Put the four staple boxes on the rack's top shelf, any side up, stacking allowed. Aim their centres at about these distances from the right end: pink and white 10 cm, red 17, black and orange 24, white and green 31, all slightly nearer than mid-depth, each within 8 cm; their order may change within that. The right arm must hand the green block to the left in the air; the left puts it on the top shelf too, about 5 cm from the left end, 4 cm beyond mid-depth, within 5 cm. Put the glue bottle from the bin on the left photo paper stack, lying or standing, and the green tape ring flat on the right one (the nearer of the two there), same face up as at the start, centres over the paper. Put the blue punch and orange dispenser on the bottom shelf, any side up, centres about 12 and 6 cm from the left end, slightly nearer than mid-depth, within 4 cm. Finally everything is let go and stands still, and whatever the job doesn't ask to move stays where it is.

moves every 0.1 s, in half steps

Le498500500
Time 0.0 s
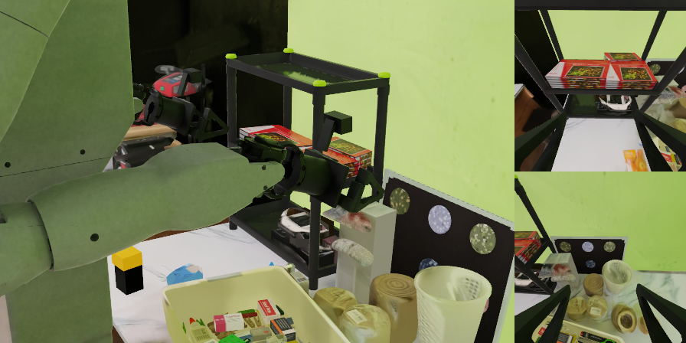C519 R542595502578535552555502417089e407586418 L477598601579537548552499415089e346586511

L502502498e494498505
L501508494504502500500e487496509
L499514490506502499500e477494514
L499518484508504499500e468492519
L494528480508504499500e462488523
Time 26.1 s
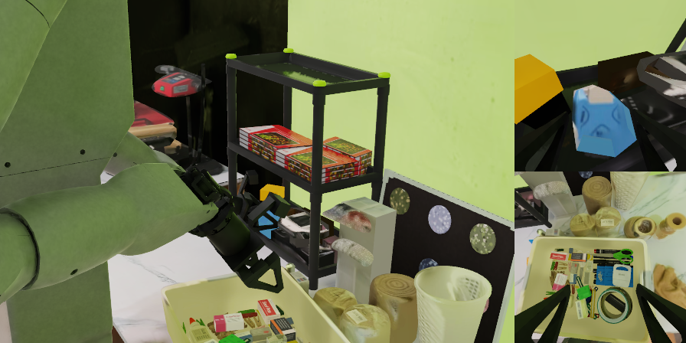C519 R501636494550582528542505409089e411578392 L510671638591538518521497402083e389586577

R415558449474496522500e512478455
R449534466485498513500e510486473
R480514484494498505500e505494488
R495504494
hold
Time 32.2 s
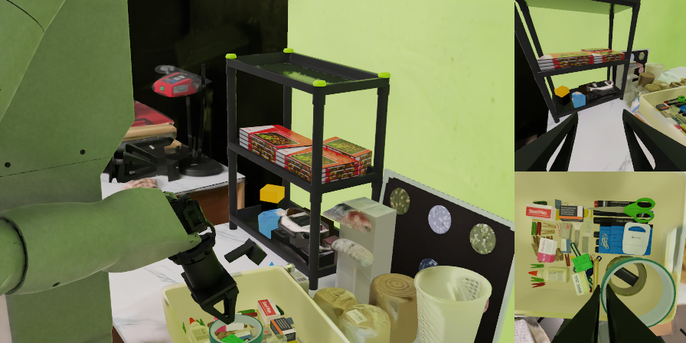C519 R487654495534592518543502410008e406579400 L443620603599510509509500400058e305549573

R527434506510460475493
R529432528514450475493e617478397
R526436550516446477493e643482411
R521444582520440480493e661492436
R529444602524436478493e675498458
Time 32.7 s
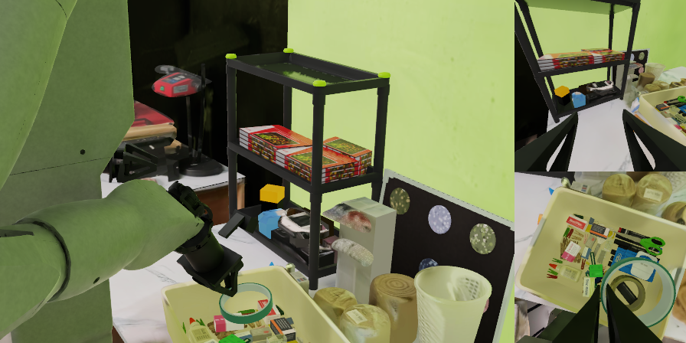C519 R488644503536585540570504429008e426577385 L443620603599510509509500400058e305549573

R532446610524434478493e681502480
R532450612522436480493e677502500
R533450620518436478493e669508527
R530450632518434478493e669510549
R530442656516430477493e672516579
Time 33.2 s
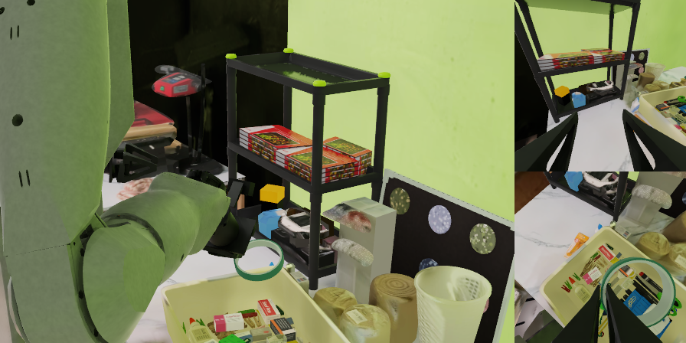C519 R491636524524575562592503461008e454578385 L443620603599510509509500400058e305549573

R532434676514426475493e682518606
R533428696511424471493e689518636
R535420716507420467493e699514667
R539414737503418464493e706508699
R541406755498416460493e715496728
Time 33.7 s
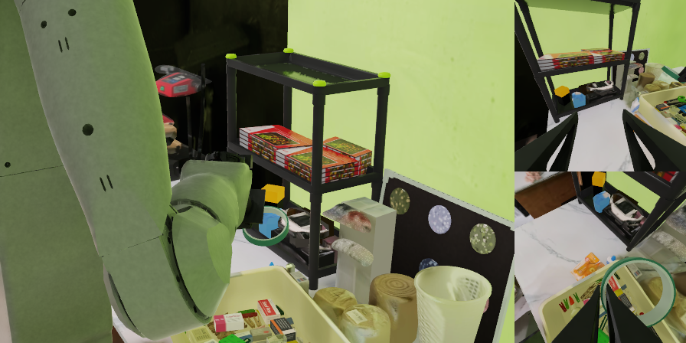C519 R493630543513570571599496486008e472581398 L443620603599510509509500400058e305549573

R540398776496414458493e722482758
R542392793494412454493e726464783
R544392789494414452493e720450788
R545390787492416451493e715434792
R543396763492424453493e695428772
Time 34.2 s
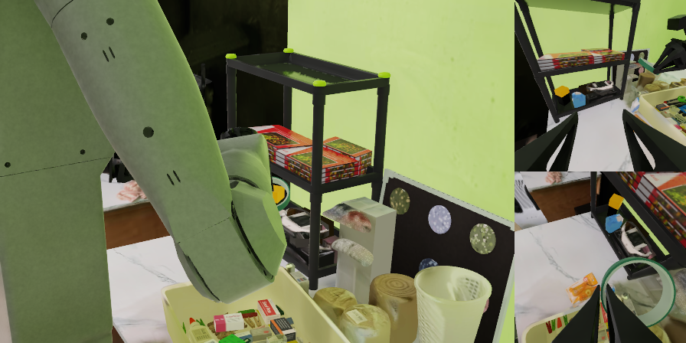C519 R494624565503568573599488508008e487582417 L443620603599510509509500400058e305549573

R541402739492430457493e677424753
R538410705492440461493e654428719
R535422672493450464493e629432687
R532432640493460468493e606438653
R528442608494468474493e583448621
